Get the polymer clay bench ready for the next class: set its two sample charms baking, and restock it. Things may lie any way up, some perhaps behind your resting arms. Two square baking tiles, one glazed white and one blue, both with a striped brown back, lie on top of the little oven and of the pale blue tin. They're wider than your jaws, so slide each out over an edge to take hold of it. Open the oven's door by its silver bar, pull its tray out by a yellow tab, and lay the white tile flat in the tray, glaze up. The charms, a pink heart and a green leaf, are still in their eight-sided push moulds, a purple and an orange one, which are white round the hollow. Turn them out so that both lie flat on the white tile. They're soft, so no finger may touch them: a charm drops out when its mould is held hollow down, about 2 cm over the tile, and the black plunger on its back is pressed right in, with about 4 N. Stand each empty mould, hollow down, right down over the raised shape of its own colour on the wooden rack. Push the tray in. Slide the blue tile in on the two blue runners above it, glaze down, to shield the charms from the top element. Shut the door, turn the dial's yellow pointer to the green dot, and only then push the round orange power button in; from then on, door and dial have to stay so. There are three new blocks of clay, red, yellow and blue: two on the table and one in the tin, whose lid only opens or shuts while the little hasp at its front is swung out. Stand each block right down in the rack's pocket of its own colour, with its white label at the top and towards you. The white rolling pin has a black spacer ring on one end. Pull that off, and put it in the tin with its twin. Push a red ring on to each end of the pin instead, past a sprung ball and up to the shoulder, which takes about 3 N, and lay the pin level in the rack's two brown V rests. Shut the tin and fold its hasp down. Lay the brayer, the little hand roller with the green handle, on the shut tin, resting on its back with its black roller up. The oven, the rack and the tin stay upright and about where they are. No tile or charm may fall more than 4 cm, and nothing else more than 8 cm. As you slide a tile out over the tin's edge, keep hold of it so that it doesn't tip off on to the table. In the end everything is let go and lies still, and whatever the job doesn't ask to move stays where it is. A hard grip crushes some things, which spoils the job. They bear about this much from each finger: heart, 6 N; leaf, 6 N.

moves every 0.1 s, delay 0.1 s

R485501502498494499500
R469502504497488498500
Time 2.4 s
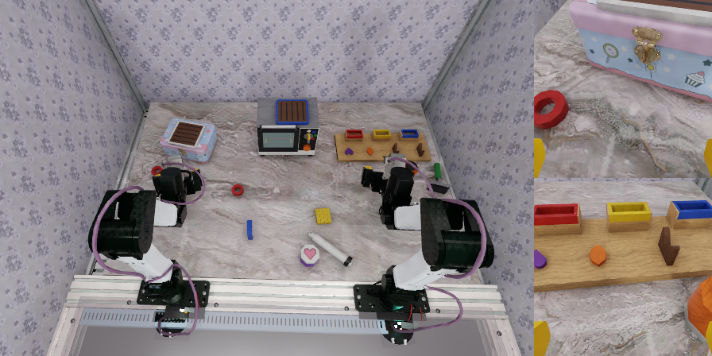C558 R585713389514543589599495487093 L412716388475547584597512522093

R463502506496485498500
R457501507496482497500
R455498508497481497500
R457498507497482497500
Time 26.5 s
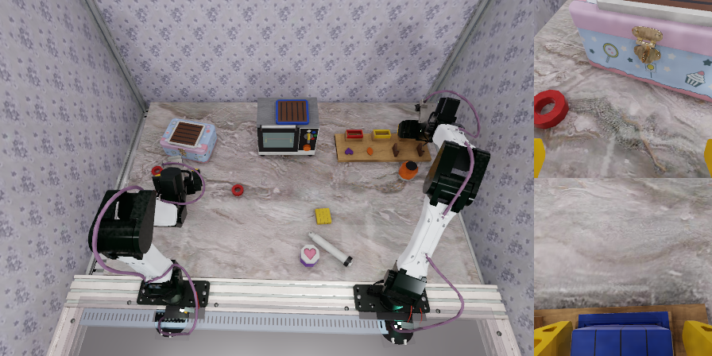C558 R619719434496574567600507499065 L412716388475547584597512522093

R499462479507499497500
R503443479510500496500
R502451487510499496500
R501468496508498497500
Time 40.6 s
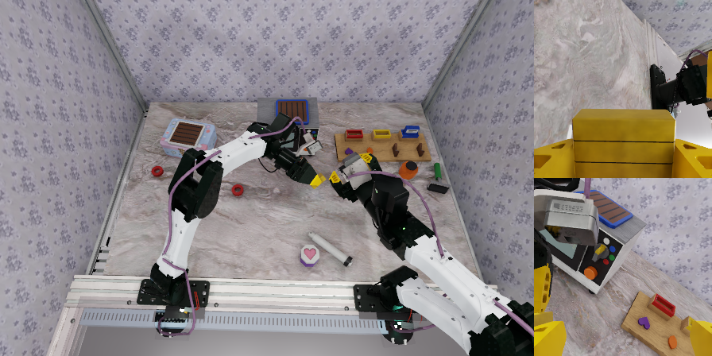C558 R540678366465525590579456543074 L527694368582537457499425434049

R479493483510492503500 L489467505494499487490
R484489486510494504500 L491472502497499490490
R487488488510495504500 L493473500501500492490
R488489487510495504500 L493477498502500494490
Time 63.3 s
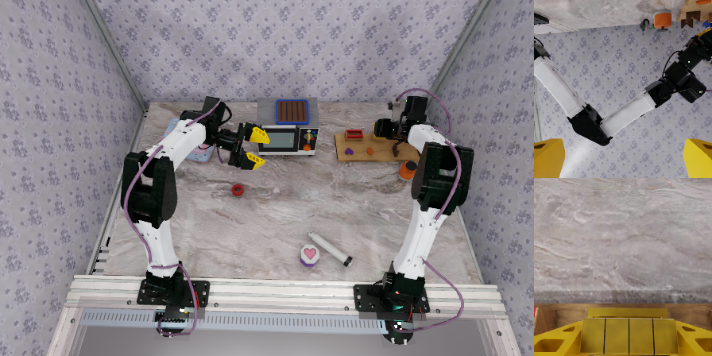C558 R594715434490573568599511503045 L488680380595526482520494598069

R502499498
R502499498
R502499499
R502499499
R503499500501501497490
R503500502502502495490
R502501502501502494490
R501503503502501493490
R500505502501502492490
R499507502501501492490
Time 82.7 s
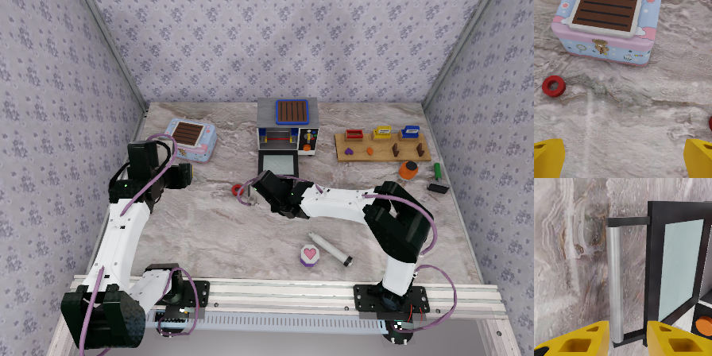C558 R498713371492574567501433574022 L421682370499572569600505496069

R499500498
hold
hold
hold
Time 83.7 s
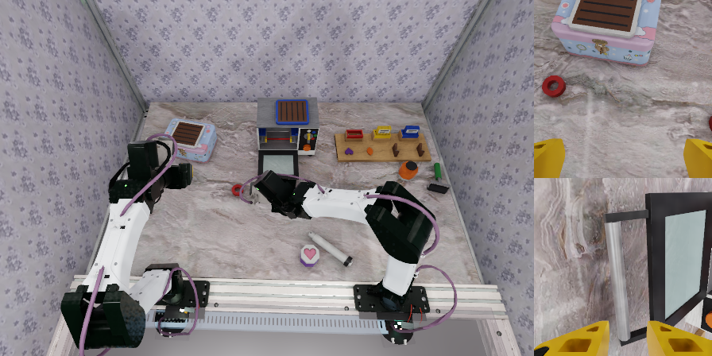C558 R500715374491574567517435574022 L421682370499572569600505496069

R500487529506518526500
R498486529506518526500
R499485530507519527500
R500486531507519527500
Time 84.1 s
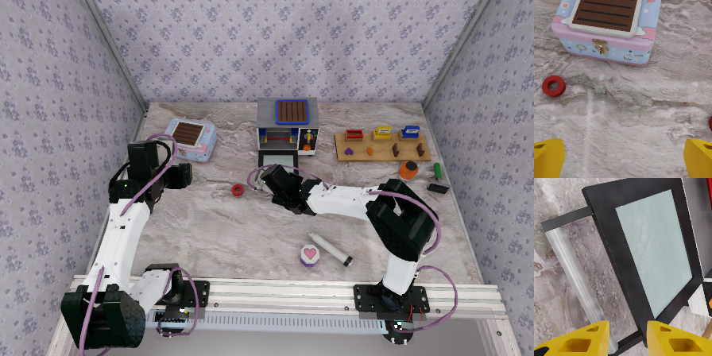C558 R501712380489569572543438566022 L421682370499572569600505496069

R501489530506519526500
R502490531506519526500
R502492530506519525500
R502494530505519525500
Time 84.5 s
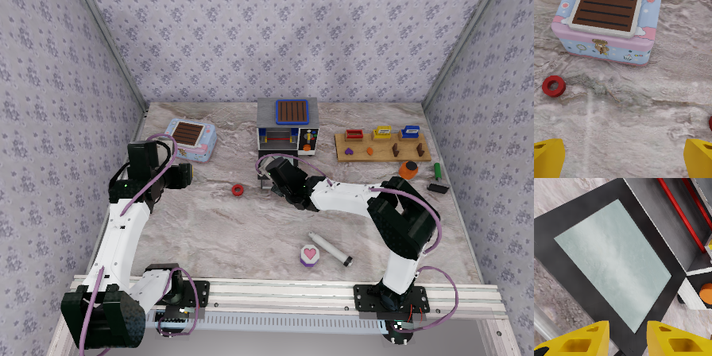C558 R503709386487563577567449553022 L421682370499572569600505496069

R503497530505519524500
R504500531505519524500
R504501532505519523500
R504500533505520523500
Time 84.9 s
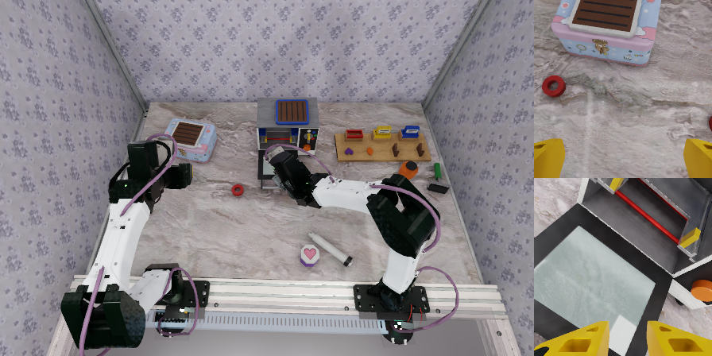C558 R504708391487559580583462542022 L421682370499572569600505496069

R505498533506520523500
R502495528506516518500
R502491529507515517500
R501490529507515516500
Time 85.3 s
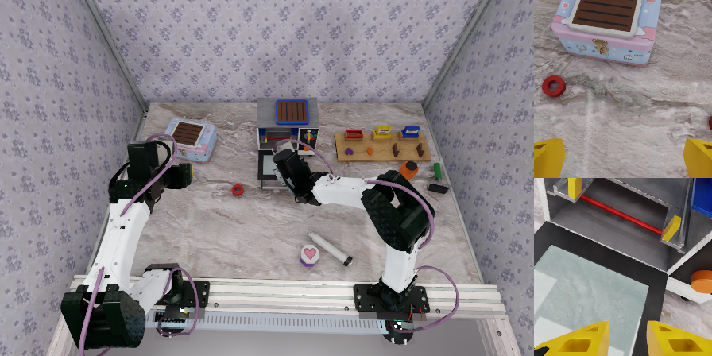C558 R506709395489556582593476529022 L421682370499572569600505496069

R502491530507515516500
R502494526506512512500
R503495524506511510500
R502495524506511510500
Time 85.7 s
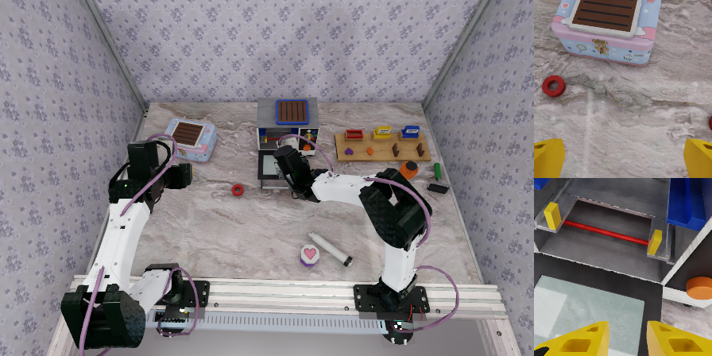C558 R506707399490553584597488519022 L421682370499572569600505496069

R502495525506511511500
R503495526506512511500
R504495524506511510500
R503496521505509507500
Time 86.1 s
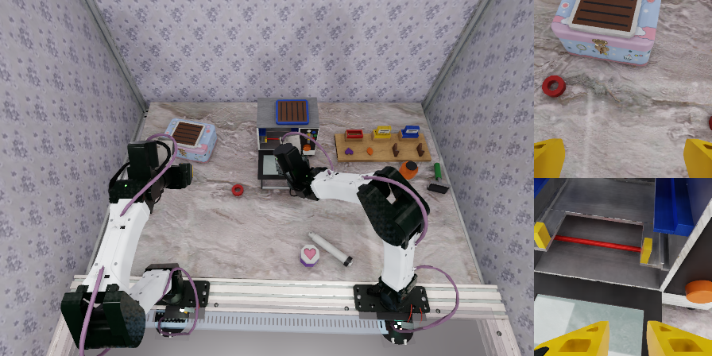C558 R507707402492552585599495513022 L421682370499572569600505496069

R502497518505507504500
R501497517505505503500
R502499516504505502500
R502499516504505501500
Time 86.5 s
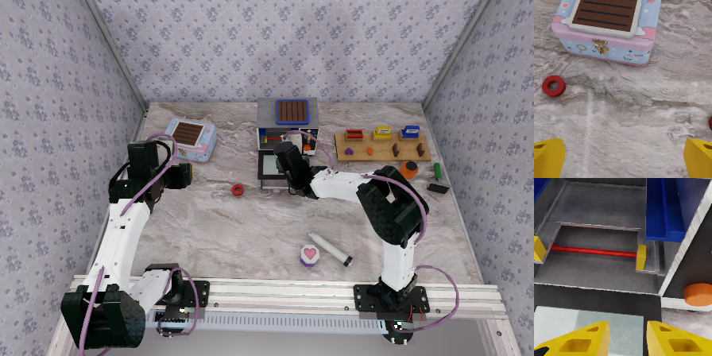C558 R507707403493550586600498509022 L421682370499572569600505496069

R502499513504504501500
R501497508503502501500
R500497504
R500498502
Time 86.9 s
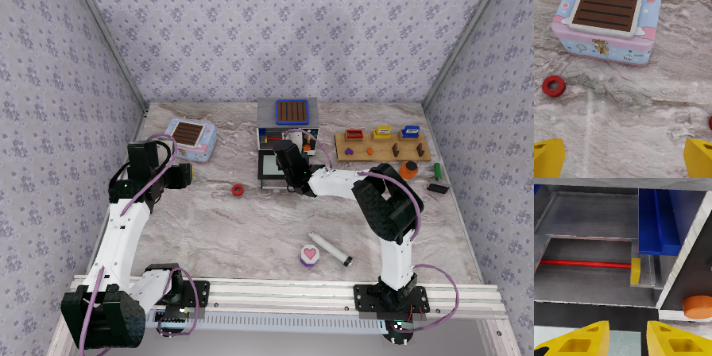C558 R508706406495548588600499506022 L421682370499572569600505496069

hold
hold
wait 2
R501503505500501499500
R501504510
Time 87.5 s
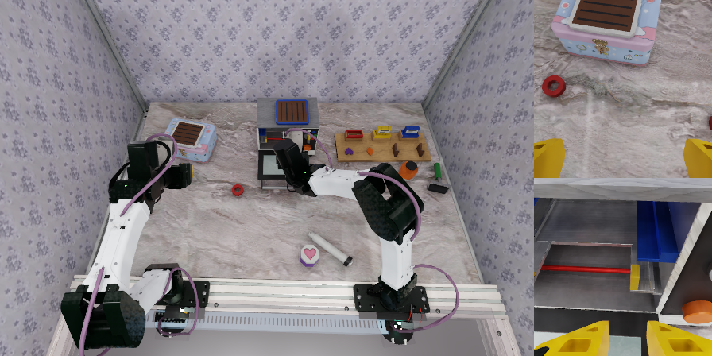C558 R508706407495547588600499506022 L421682370499572569600505496069

R502504515500502499500
R502502516500503500500
R501500511
R500500508
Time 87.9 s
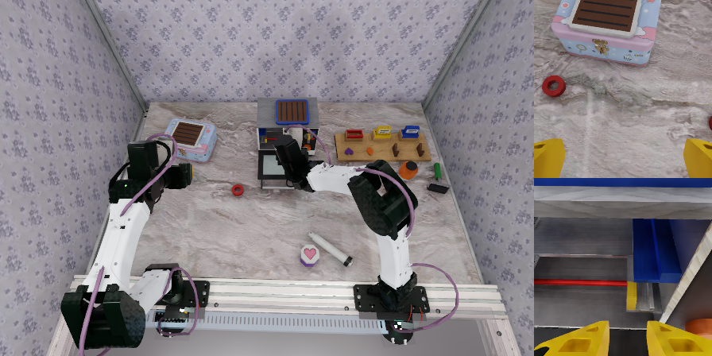C558 R508706412497546589600500503022 L421682370499572569600505496069

R501502506500501499500
R501503507
R502504507500501499500
R501502508
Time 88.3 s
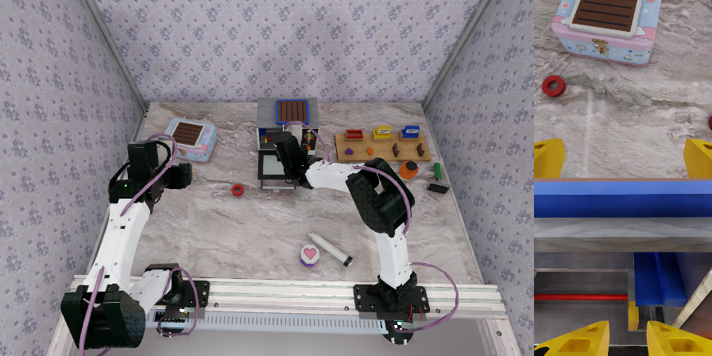C558 R508706415498546589600501502022 L421682370499572569600505496069

R501500508500501500500
R500499506
R501499505
R502499504
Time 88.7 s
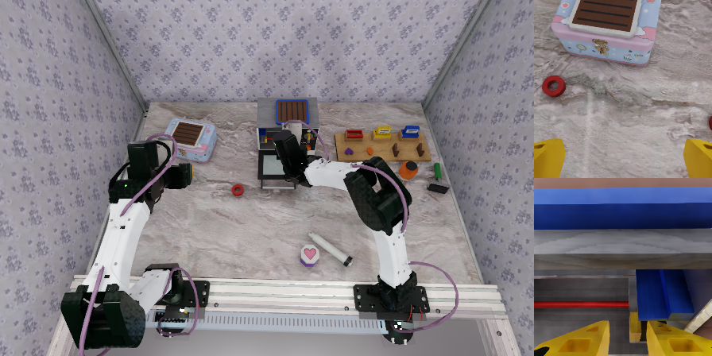C558 R508707416498545589600501502022 L421682370499572569600505496069

R503499503
R503500503
R503500503
R503500503
R503500503
R503500503
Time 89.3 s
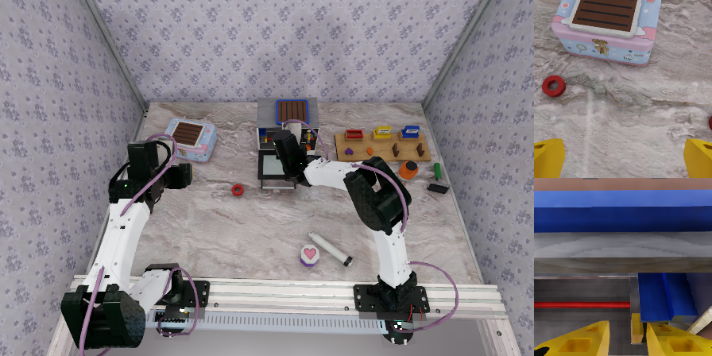C558 R507707416498546589600501502022 L421682370499572569600505496069

R503499503
R503500503
R502499503
R502499502
R502499502
R502499503501501500489
R502499502501501500489
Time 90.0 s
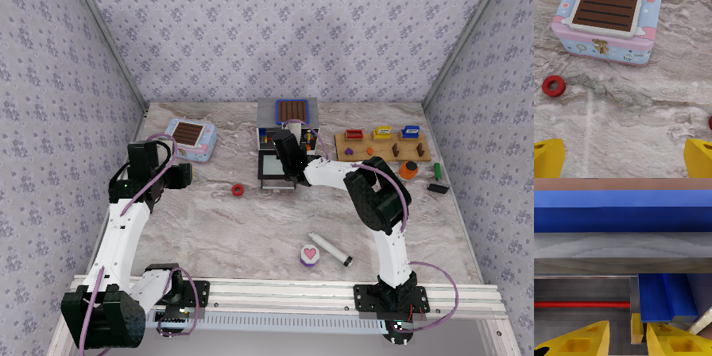C558 R508707416499546589600501501017 L421682370499572569600505496069

R502500501501500500483
R500500501501500500488
R497500500500498501495
R497499499501499501495
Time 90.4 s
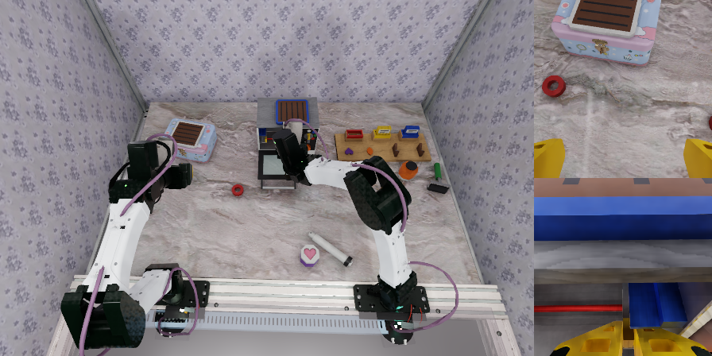C558 R509707417500545589600500500006 L421682370499572569600505496069

R499498501502500502495
R501495502503502503495
R500495487503502504495
R499496472503502504495
R501498458502503503495
R503499445500503502494
R505499455500504502495
R505501454499504501495
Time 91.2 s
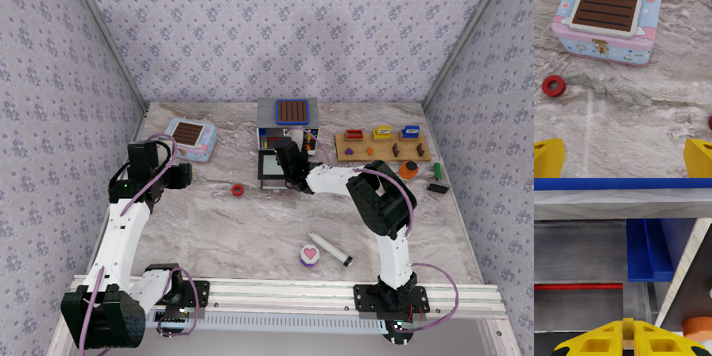C558 R509707407499544590600501500006 L421682370499572569600505496069

R505502454498504500495
R506502455498504500495
R506502456498504500495
R505502459498503500495
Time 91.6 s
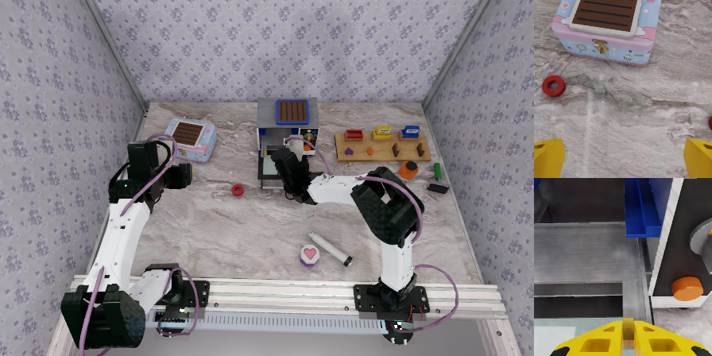C558 R509707399500544590600500500006 L421682370499572569600505496069

R505502460498503500495
R505502463498503500495
R505502466498503500495
R505502470498503500495
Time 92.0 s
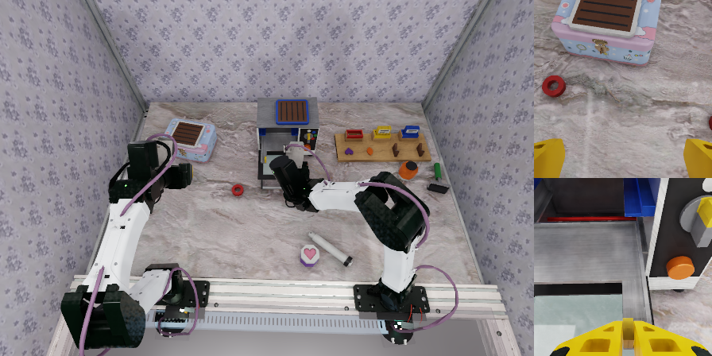C558 R509707394501544590600500499006 L421682370499572569600505496069

R503502472498502500495
R502502472498500500495
R500502471
R499502470498498500494
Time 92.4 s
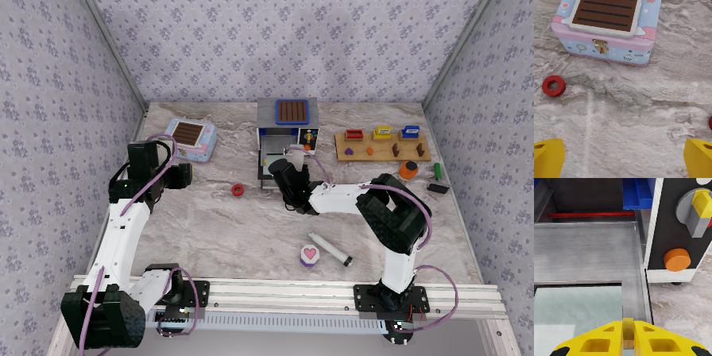C558 R509707392501544590600500499006 L421682370499572569600505496069

R498502472
R498502475
R498501477
R498502478
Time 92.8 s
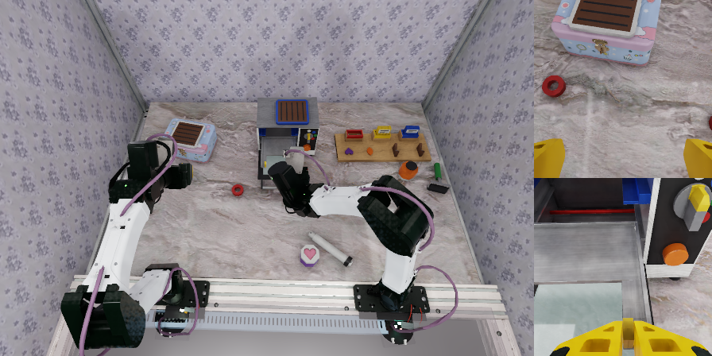C558 R509706391501544590600500499006 L421682370499572569600505496069

R498502478
R498502478
R498502478
R498501482
R498501489
R498501494
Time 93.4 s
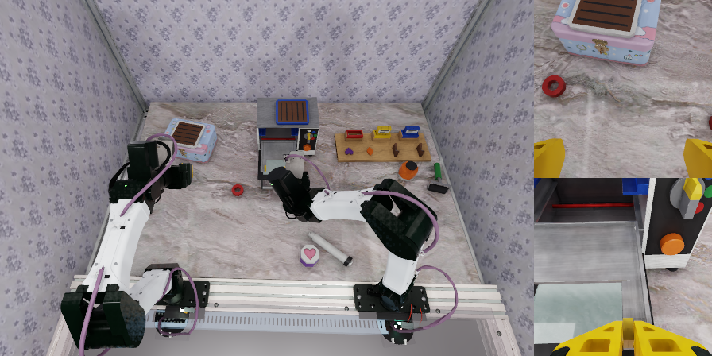C558 R509707386501544590600500499006 L421682370499572569600505496069

R498501497
R498501498
R498501499
R498501499
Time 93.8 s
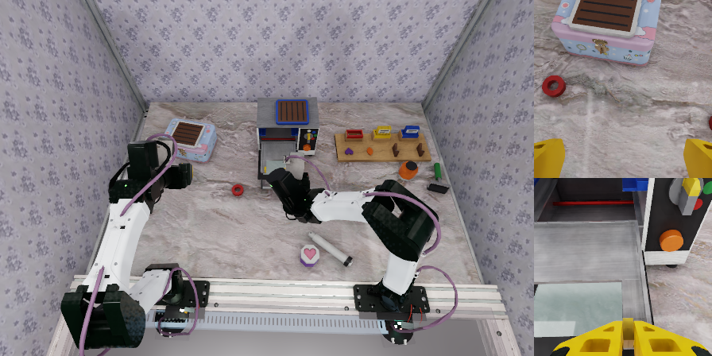C558 R509707385501545589600500499006 L421682370499572569600505496069

R498501499
R498501499
R498501500
hold
R499500500500499500514 L500502515501495500500
R499500500500499500506 L499503530502491501500
L498504543503487502500
R503499502501501499509 L499499551507485503500
R502498503501501500512 L497492556510483503500
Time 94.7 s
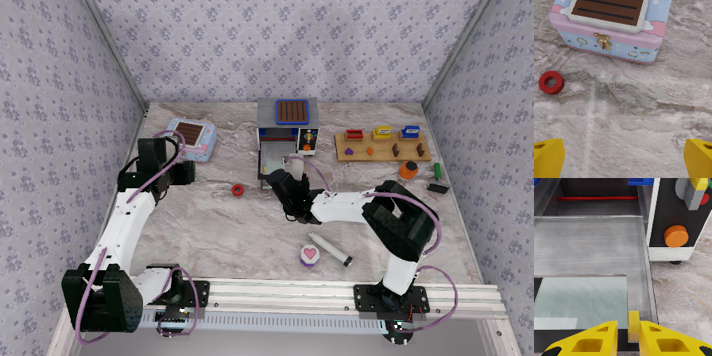C558 R507707384499546589600501501017 L421690377493577564600507503069

R502498503501501500506 L496485556513483503500
R503495501 L498486557512484503505
R503492498502501500500 L500491555510485503505
R504491496502500501500 L502493551509487503500
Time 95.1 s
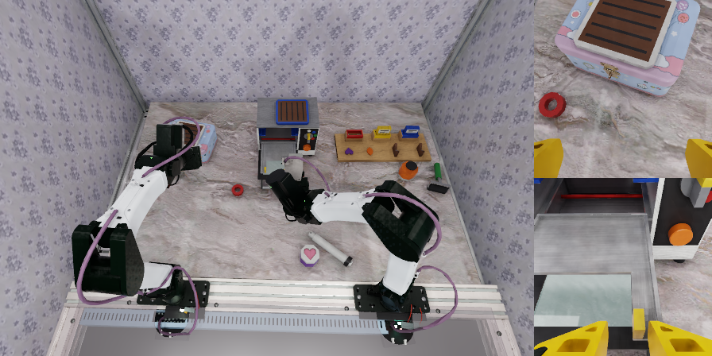C558 R507707384497546589600502502024 L422691393480573565598511518074

R504490494 L502497550507487503500
R503490493502499501500 L502501550505487504500
R501492494 L502501545505488503500
R502496496 L502503544504488504500
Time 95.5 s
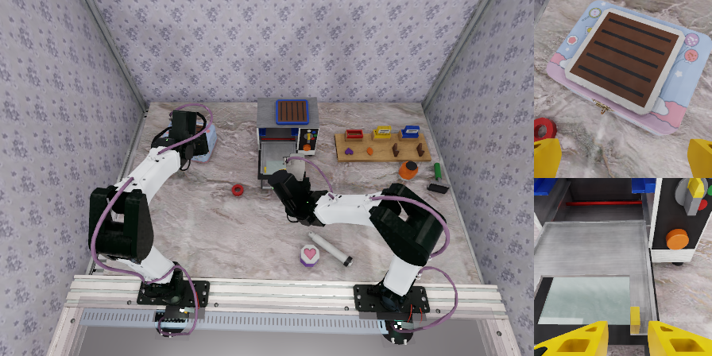C558 R507704382495545589600503504024 L423694406472572563595514527074

R501498499 L502503544504487504500
R502499500 L503503544504488504500
R502499500 L505505536502490503506
R502499500 L505506527501493503506
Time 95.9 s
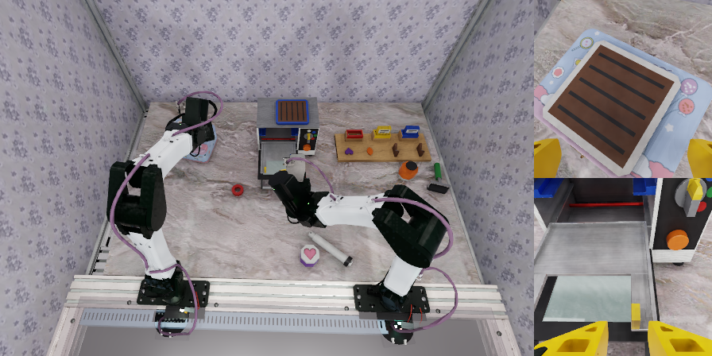C558 R507703382495545589600504504024 L425695418465569563592515535076

R502499500 L505506522500494502500
R502499500 L504507518499496502500
R502499500 L504508515499496502500
R502499500 L504509511498497503500
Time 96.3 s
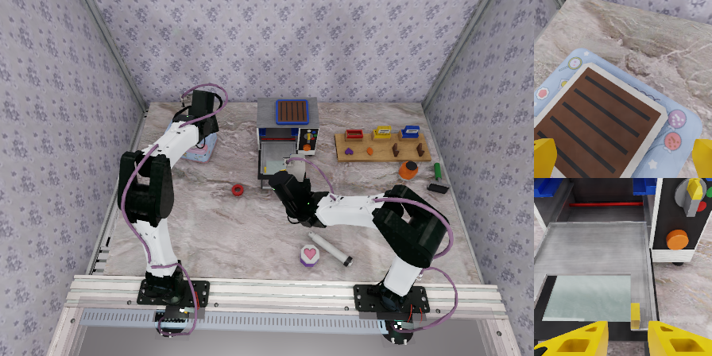C558 R507703381495545589600503504024 L426695425463568563591514539079

L505509510498497503500
L505508509498498502500
L505508510498498502500
L504509509498498502500
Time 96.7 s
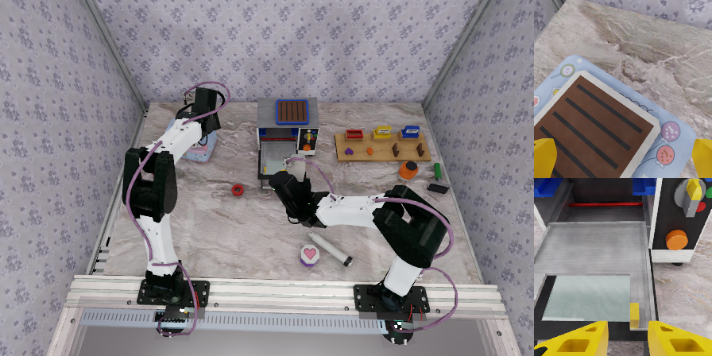C558 R508703381495545589600503504024 L427695427462567563591515539079

L504509507498498502500
L503509504498498502500
L503508502498498502500
L503508502498498502500
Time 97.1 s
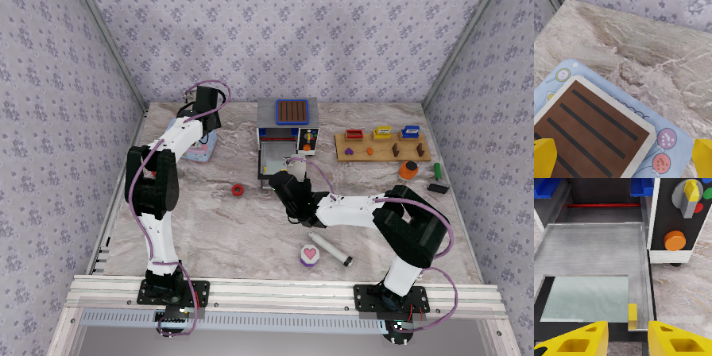C558 R508703382496544590600503503024 L427696428462567563591515539079

L503507502498498502500
L504507502498498502500
L503507501
L501505500
L499502500
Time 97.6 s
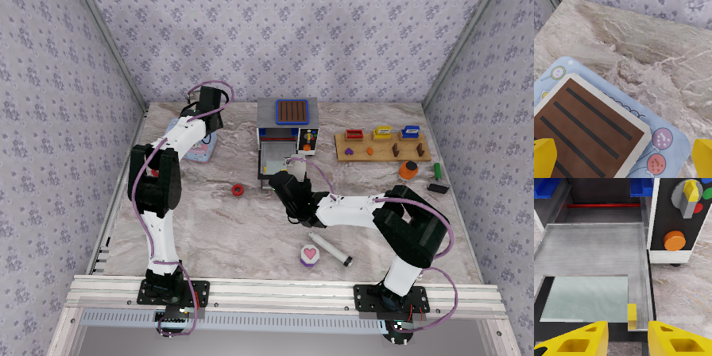C558 R508703382496544590600503503024 L428698429460568561590517540079

hold
hold
hold
hold
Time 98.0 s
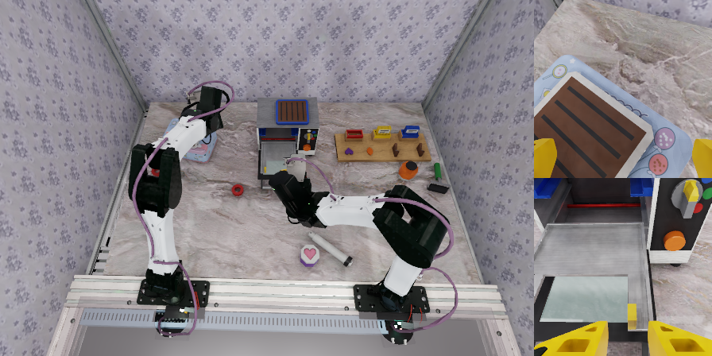C558 R508703382496544590600503503024 L428698429459568561590517541079

L499503507501502500500
L498506513503504499500
L496510517503505499500
L497510520505505499500
L493509517505504499500
L491508515505502499500
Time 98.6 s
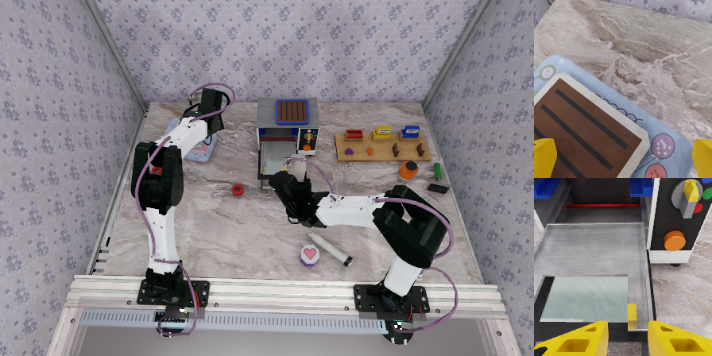C558 R508703382496544590600503503024 L427702432460567562590518539079

L491507509503501499500
L492508504
L493509501500501499500
L492509499
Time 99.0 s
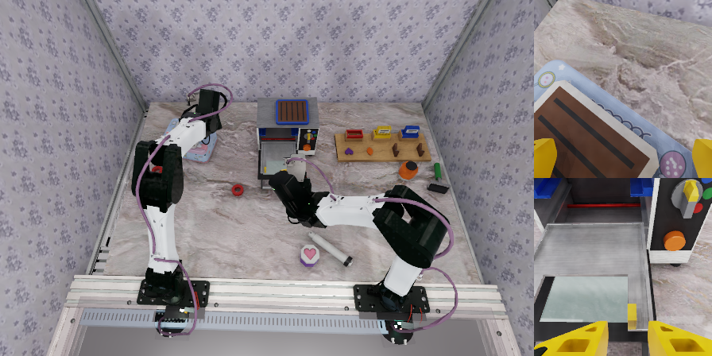C558 R508703382496544590600503503024 L425703433459567562590517541079

L491511497499501499500
L492511497
L493508497499501499500
L493508497
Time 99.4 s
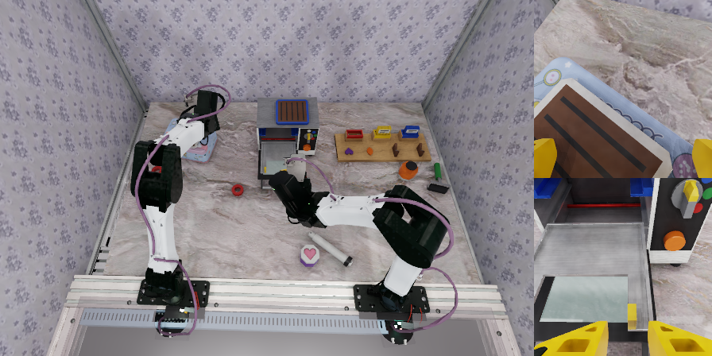C558 R508703382496544590600503503024 L423704433458567561589518542079

L494508497
L495507497
L497505499
L498504500
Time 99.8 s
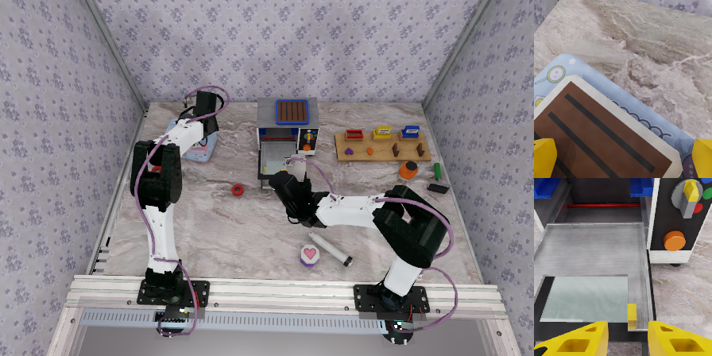C558 R508703381496544590600503503024 L422705432458568560589518542079

L498504500
L498504500
L498503500
hold
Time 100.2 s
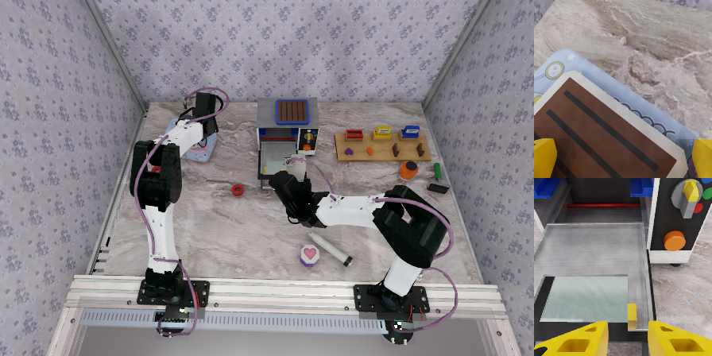C558 R508703381496544590600503503024 L422707432459568560589518541079

L501496502
L501496501
L501496500
L500496499
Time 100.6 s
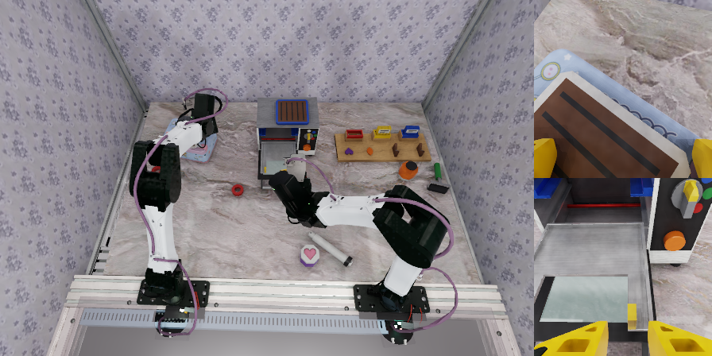C558 R508703381496544590600503503024 L422707432460568561590518540079

L500496499
L497496497500499500500
L493497495500498500500
L490497492
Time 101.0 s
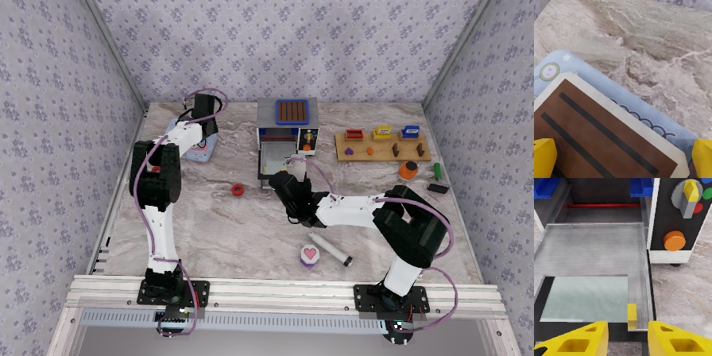C558 R508703381496544590600503503024 L422707432460568561590517540079

L488497491499497500500
L487497490499497500500
L488497491499497500500
L488497489498497500500
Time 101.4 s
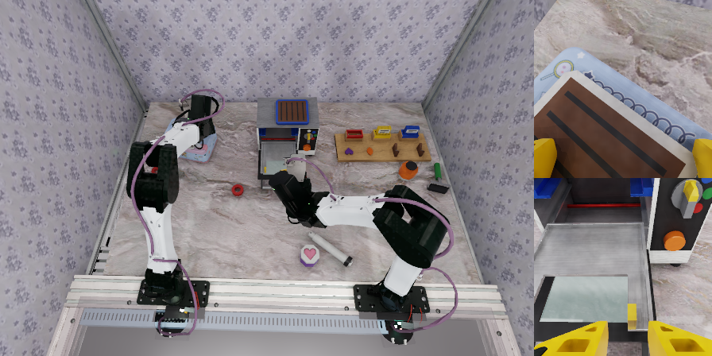C558 R508703381496544590600503503024 L418707430459568560589517542079

L487496490498497500500
L487496489498497501500
L488496488498496501500
L488496488498497501500
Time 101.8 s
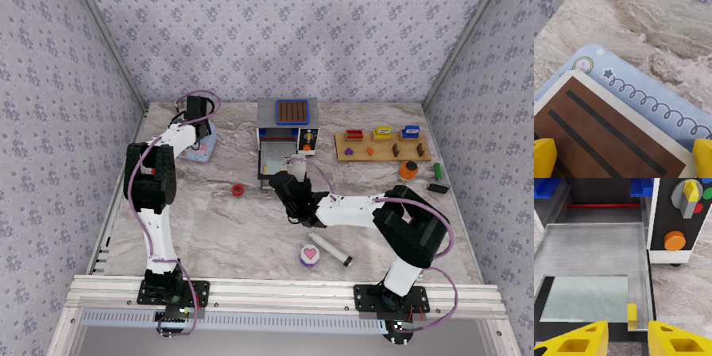C558 R508703381496544590600503503024 L415707429457569559588517544079

L488496488498496501500
L487496488498496501500
L487496489498496501500
L489496489498497501500
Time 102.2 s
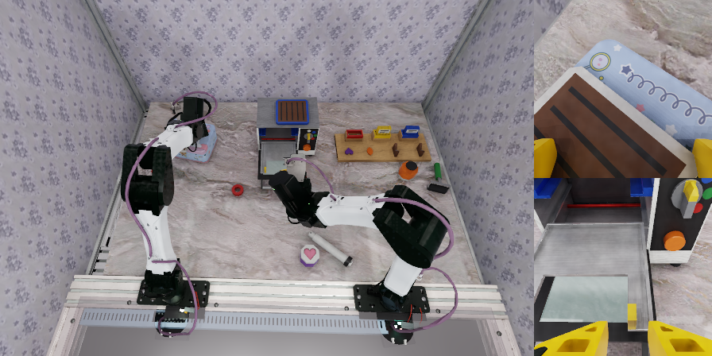C558 R508703381496544590600503503024 L412707427456569558587518545079

L489496489498497501500
L490496489498497501500
L491496490498497501500
L493496491499497501500
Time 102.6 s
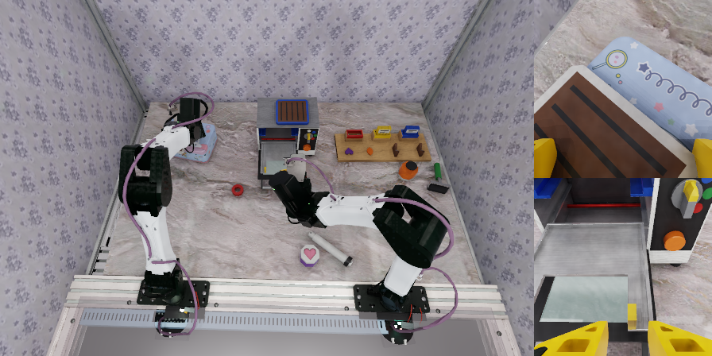C558 R508703381496544590600503503024 L410707425455569557587518547079

L495496493
L496496494
L496496495
L496496495
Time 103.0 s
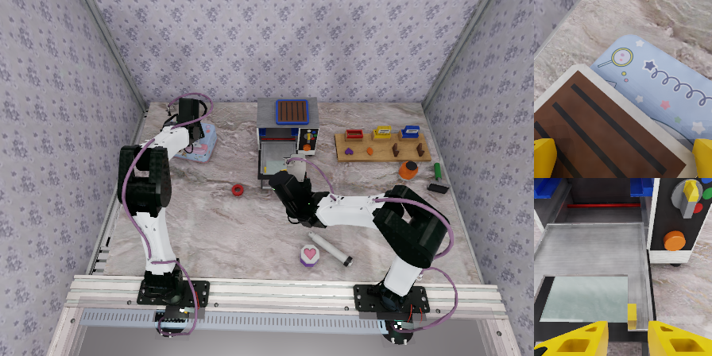C558 R508703381496544590600503503024 L410707425455569556587518547079

L496496495
L496496495
L496497496
L497499497
L499501498
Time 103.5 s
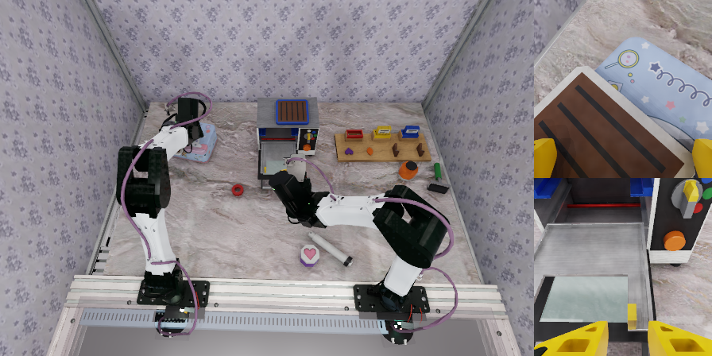C558 R508703381496544590600503503024 L409706424454569556586519548079

hold
hold
L500495498
L500489497501499499500
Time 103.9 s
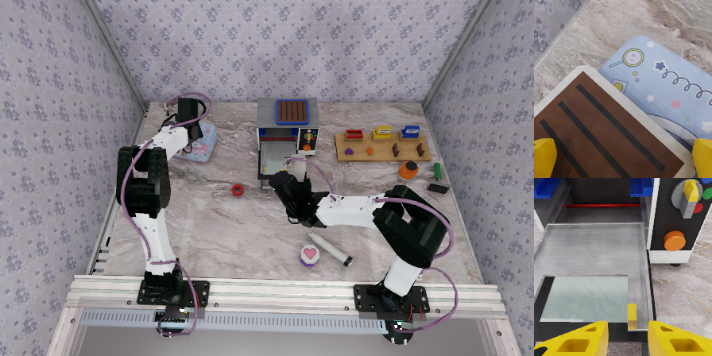C558 R508703381496544590600503503024 L409706423453569555585519548079

L504481491501498500500
L508474488
L516467485500500500500
L522465484499503499500
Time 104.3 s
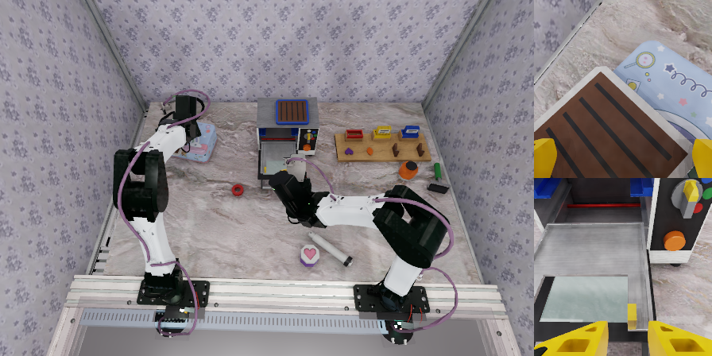C558 R508703381496544590600503503024 L408698419451569554584519551079

L522477490499504499500
L517486498499504499500
L510493503
L507495506
